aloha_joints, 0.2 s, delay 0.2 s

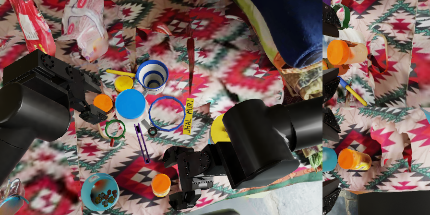R joints -70 -48 91 -138 104 -64 13, 235 -29 109, 4 40 -92, -100 9 0, 68. L joints -46 34 -50 -103 163 -53 81, 470 96 145, 1 -40 -92, 100 3 -1, 58. Camera 158 6 865, 34 -8 -94, -23 -97 0
[-0.803, 0.599, -0.878, -1.797, 2.848, -0.927, 1.418, 0.70, -1.219, -0.831, 1.582, -2.406, 1.818, -1.121, 0.236, 0.82]

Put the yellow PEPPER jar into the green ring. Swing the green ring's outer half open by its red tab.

[-0.826, 0.656, -0.859, -1.873, 2.847, -0.948, 1.472, 0.72, -1.219, -0.831, 1.582, -2.406, 1.818, -1.121, 0.236, 0.82]
